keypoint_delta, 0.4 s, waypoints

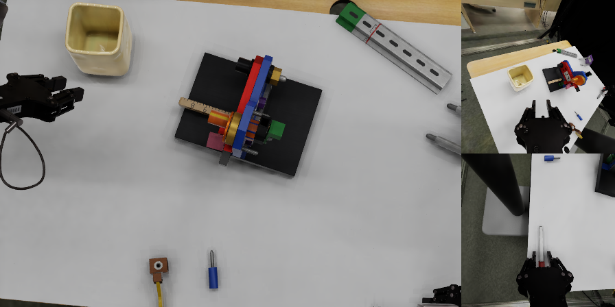R 289 1057 -17, -44 90 7, 7 -4 100, 29. L -219 916 278, 60 70 39, 76 -35 -55, 28. Camera 1087, 0 98 20, 100 0 0

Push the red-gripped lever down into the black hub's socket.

R495511501502500504501501495 L500500500504498497497501502
